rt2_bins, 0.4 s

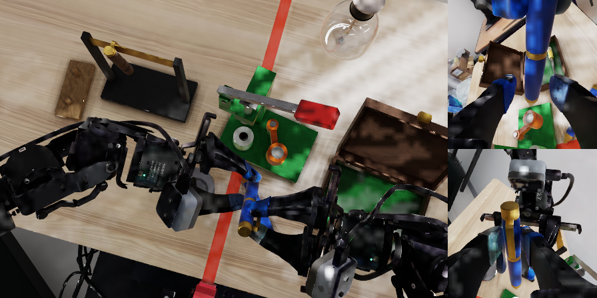R 186 -37 255, -5 99 -9, 79 10 61, 16. L 226 -31 203, 5 -96 -26, -79 12 -60, 32. Camera 135 -21 818, 21 6 -98, 27 -96 0

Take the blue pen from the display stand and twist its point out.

0 129 127 127 120 127 139 255 128 128 128 138 127 116 164
